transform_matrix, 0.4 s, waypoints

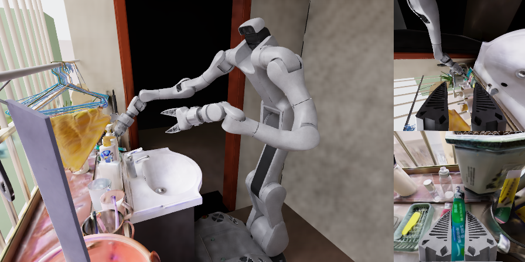R 757 -388 79, 66 13 -74, 8 -99 -10, 41. L 435 -66 302, 49 -81 -33, -13 30 -94, 85. Base. Camera 630 924 620, -32 -88 -34, -94 34 0
right matrix: 0.749 0.079 0.658 0.757 -0.006 -0.992 0.126 -0.388 0.663 -0.098 -0.742 0.079; gripper: 0.041
left matrix: -0.864 -0.128 0.487 0.435 -0.502 0.303 -0.811 -0.066 -0.044 -0.945 -0.325 0.302; gripper: 0.085
base: 0.000 0.000 0.000

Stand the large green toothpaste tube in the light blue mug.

right matrix: 0.778 0.188 0.599 0.668 -0.189 -0.840 0.509 -0.329 0.599 -0.510 -0.618 0.174; gripper: 0.020
left matrix: -0.864 -0.128 0.487 0.435 -0.501 0.302 -0.811 -0.067 -0.043 -0.945 -0.325 0.302
